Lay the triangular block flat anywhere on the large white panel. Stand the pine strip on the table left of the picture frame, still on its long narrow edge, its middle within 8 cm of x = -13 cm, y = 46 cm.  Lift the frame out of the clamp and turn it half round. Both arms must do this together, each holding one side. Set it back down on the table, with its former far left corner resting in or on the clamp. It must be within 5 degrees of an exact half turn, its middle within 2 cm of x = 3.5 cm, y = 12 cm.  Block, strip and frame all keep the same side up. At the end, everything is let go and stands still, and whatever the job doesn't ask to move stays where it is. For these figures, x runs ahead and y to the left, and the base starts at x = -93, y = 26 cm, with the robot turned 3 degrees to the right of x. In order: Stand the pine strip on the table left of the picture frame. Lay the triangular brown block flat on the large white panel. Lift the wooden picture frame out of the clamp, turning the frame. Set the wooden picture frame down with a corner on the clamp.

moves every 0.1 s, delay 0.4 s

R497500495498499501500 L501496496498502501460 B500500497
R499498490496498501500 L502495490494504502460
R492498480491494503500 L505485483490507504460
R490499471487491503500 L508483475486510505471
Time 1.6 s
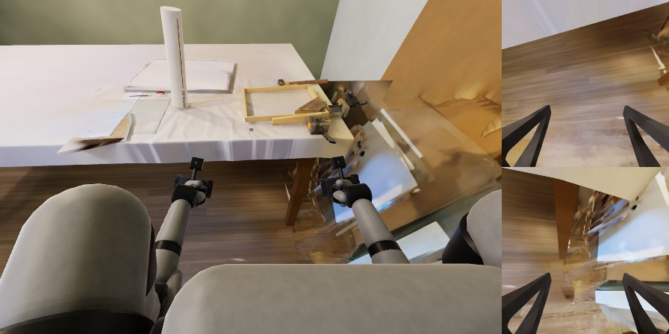C545 R592657381516566574597476500089e580604264 L451660381488567573598522496089e459603264

R488499466485490504500 L508477474486512505487
R488499464485490504500 L507478473485513506500
R493499477490494502500 L502485482490508504500
R493498477490493502500 L503483483490508504500
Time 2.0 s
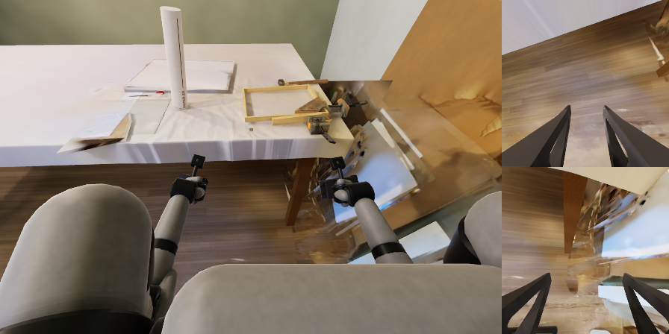C545 R588657376509572569598480507089e582603262 L452655377490573568596524488035e456602263

R488498471487491504500 L506482475486510505500
R492496479491493503500 L505483482490508504500
R494494480491494502500 L502479486491508504500
R488490475487492503500 L506481476486510505500
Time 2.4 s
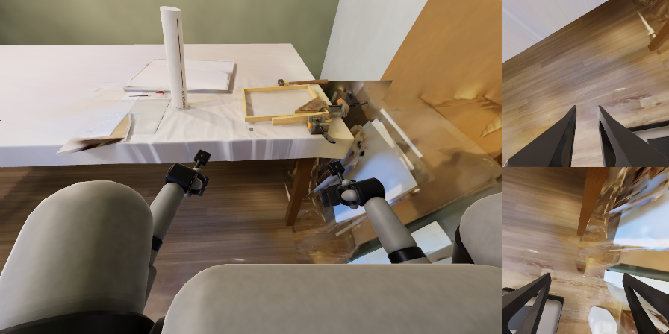C545 R582657363497584553597489523089e590601257 L456646368494583555591526469026e445596263

R491490483491493503500 L504483482489508504500
R494481491495491497500 L501478485491508505500
R489477485493487493500 L504478475486510506500
R483467486492484491500 L508472471483513506500
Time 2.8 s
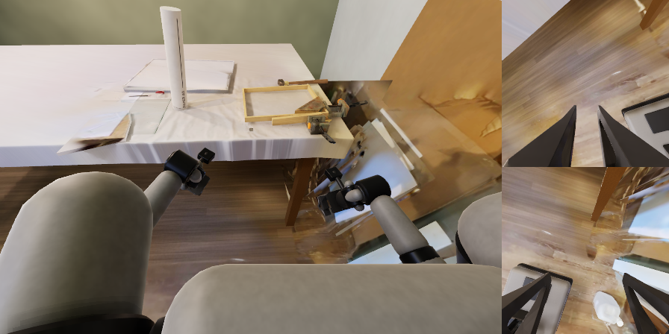C545 R577656352487592537594500535089e596598257 L460639360496591541585524453026e437588267

R487462491494484491500 L504466477485512507500
R489459493494484491500 L496464480487511509500
R489460492493484491500 L496465481487511509500
R488459493493485490500 L502467479486511508500
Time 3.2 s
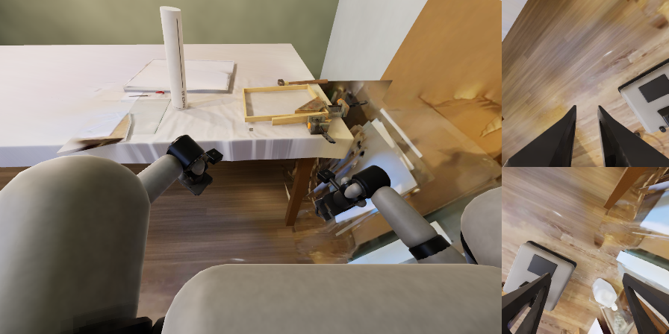C545 R572651346487596526588499548089e602592261 L464632352497596527576520439026e431576273

R494458498495486488500 L506467478486511507500
R496459501497487490500 L513471480489510505500
R494462501497487491500 L521475482492509503500
R496471501498491493500 L519484485494506502500
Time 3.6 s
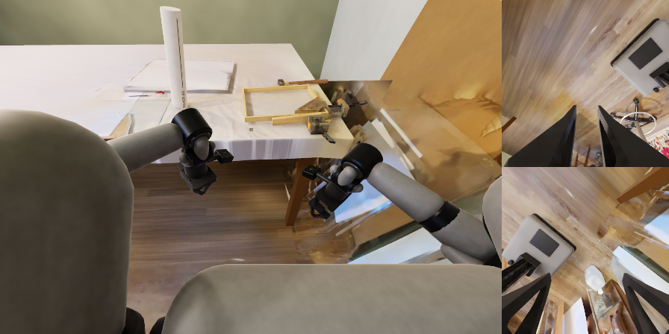C545 R562638339491599511573499568089e608576272 L468621341491599507562511422026e428550282

R494474500497492495500 L521490482497504499500
R491475498497491495500 L524491483502503497500
R490474497496490494500 L528493479503503496500
R494479503499494496500 L519497483501502497500
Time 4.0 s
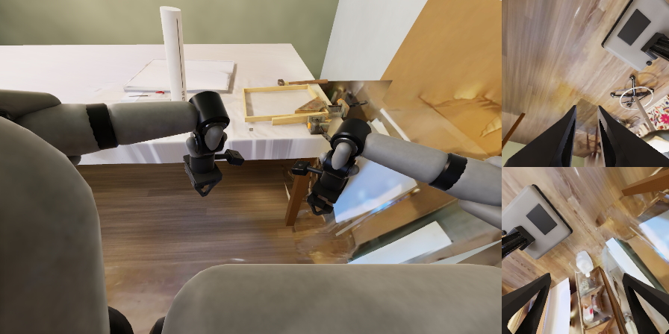C545 R560625334505600502557496582089e608553285 L475611331485599492549500413026e432532287

R498480503499493496500 L519501483500501497500
R500483496497492495500e486454504 L525500482501502496500e510481503
R499479496497490495500e482449503 L531499479501503496500e515474505
R496479505501493497500 L519494492502502498500
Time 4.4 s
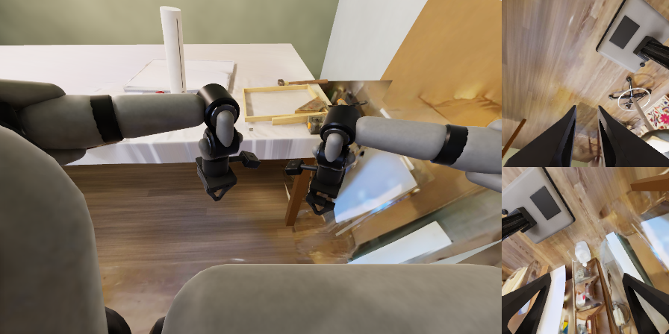C545 R556617332511599496546499589089e604538290 L484608325489599495547501412026e434530288

R500483503501493501500 L521494494503502498500
R505487497500492505500e503465483 L525498485502502497500e521468503
R507485492500490506500e506463476 L532496481503503496500e529460503
R507484500502494504500 L522493493503503498500
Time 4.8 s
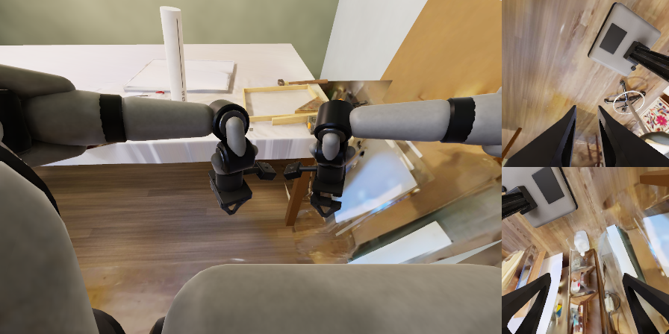C545 R557612328519598491537501593089e600524290 L495607318495600497544499410026e438524289

R509489497501494505500 L522494492502503498500
R514492493501492507500 L525498484502502497500e526473500
R520492487500491508500 L531497481503503496500e534467499
R515491495501495505500 L522495490503503498500
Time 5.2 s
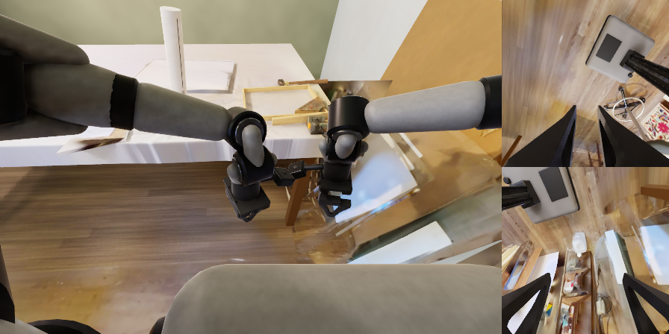C545 R559610325514599491527505596089e601515286 L504607313500600500542500409026e445515290

R516491494501493507500 L523497487501506496500
R520493489500490509500 L527500481501508493500e515491501
R525493486500491508500 L529500479501509493500e518489500
R528492488501491509500 L525500483501512493500
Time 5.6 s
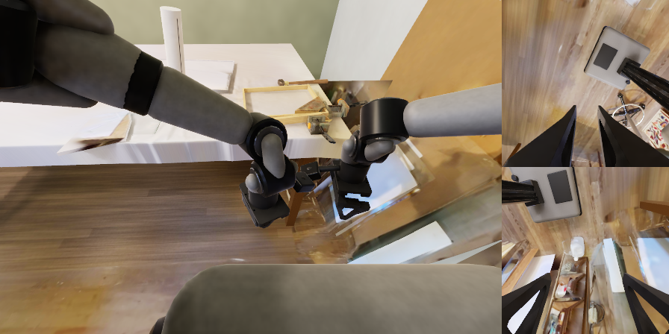C545 R564608321506599492517507598089e606508275 L514606308505600503540501408026e454505290

R528491486500488511500 L525500485501514490500
R525493488500492508500 L518502486500511492500e507493497
R529493490501493507500 L517502486499510492500e509491497
R529492487500489509500 L519502487501514492500
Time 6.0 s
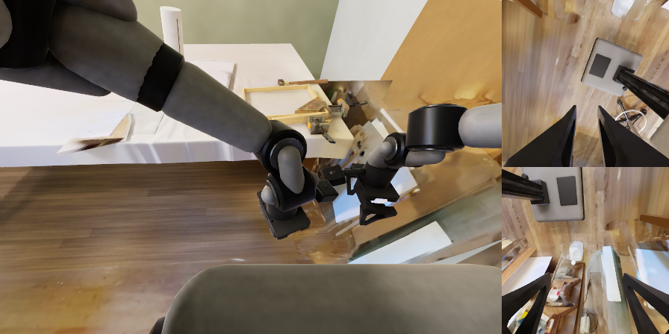C545 R571606317495599491503509600089e611505261 L525605302514599504532500405026e460502290

R524494488500492507500 L516501489500511493500
R529496488500493507500 L516502485499511493500
R528495484499488510500 L520503484500513491500
R525496487499491507500 L517503485499511492500e504503503
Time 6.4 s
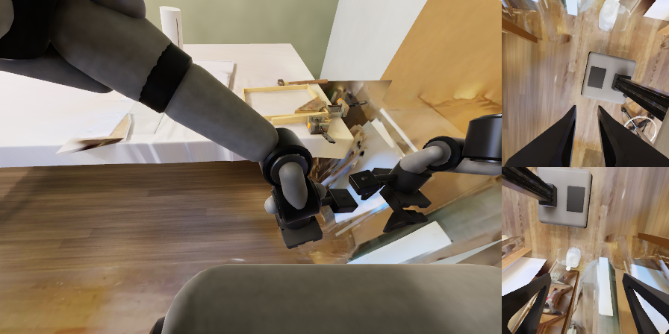C545 R580604310480597487483509598089e615504246 L535605298529596503514499401026e462500290

R529496486500493506500 L515504484499511493500e505503504
R525494486500489509500 L515503486500512493500
R526496487499491507500 L514502489500510494500
R523498489499494505500 L508503490499507496500
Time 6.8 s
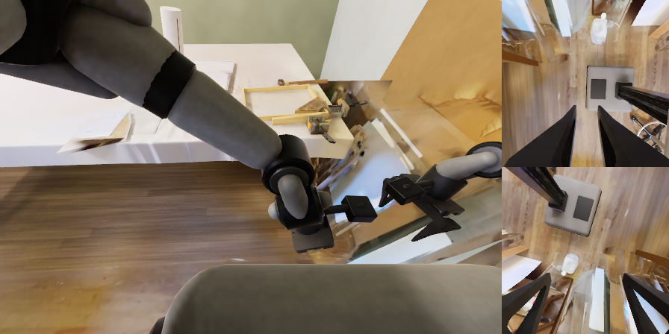C545 R590603305471594484472508596089e615504240 L542605294539592500501499400026e462501291

R516497491500493505500 L504503492499505498500
R514497493500494505500 L502503494499503499500
R512497494499496504500 L502503494499503499500
R509498495499496503500 L501503495
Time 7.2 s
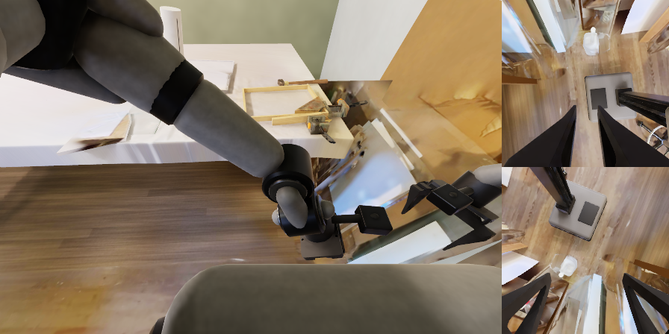C545 R600601299463591479459505591089e616506239 L548605290548588495487501401026e464503292

R507498498500497502500 L500503495
R506498498500497502500 L500503495
R507497498500497502500 L499503496
R507497498500497502500 L499503497
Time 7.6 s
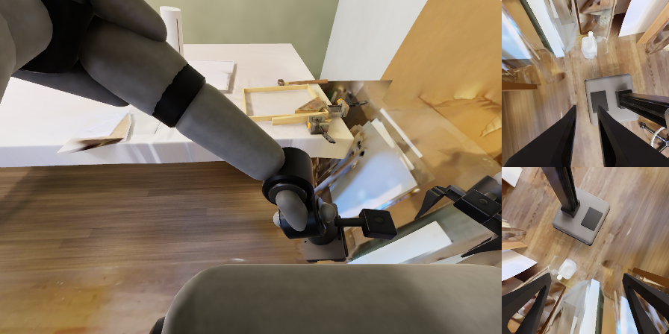C545 R605601296459588476453503588089e617506240 L549605289550587494485502401026e464503293

R506498498500497502500 L498502497
R503498499 L498502497
R501498501 L498502498
R500498503 L499502499
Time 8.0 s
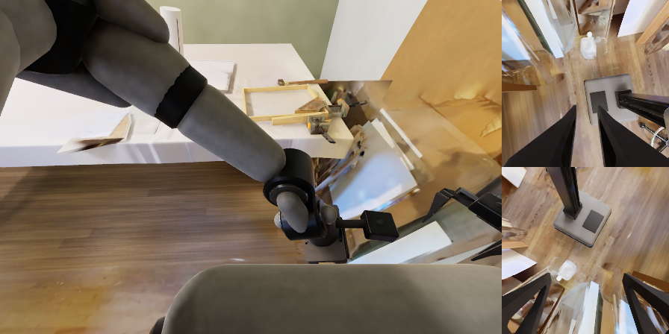C545 R608600294457587474451501587089e617507241 L550605289550587493484501401026e464504293

R500498502
R500498502
hold
B505500501
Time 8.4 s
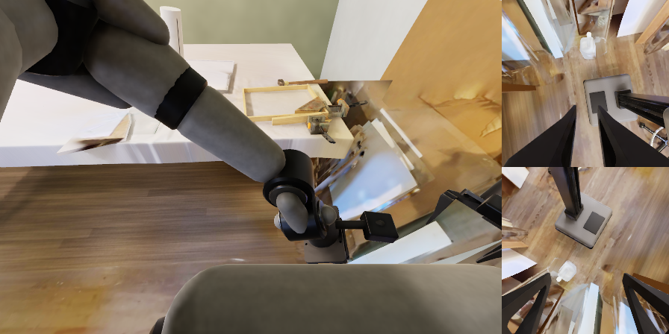C545 R608600294457586473450501586089e617507242 L550605288550586493484501401026e464504293

B510499503
B515499504
B518499504
B520499504
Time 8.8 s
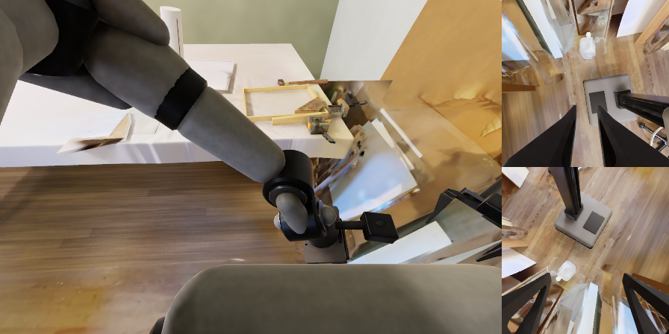C545 R608600294457586474449501586089e617507243 L550605288550586493484501401026e464504294

B520499504
B520499504
B520499505
B520499505
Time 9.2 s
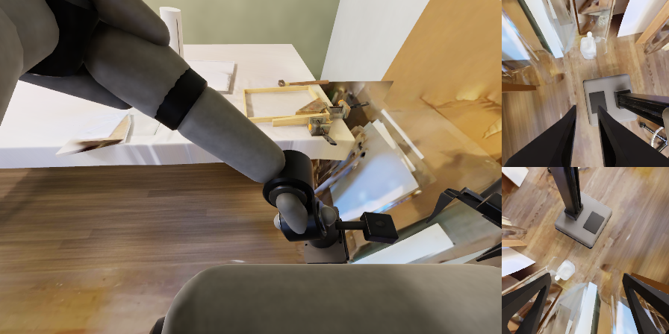C546 R603597299457586473448501586089e612505247 L544603292550586493484501401026e459502297

B519499505
B519499504
B519499504
B519499505
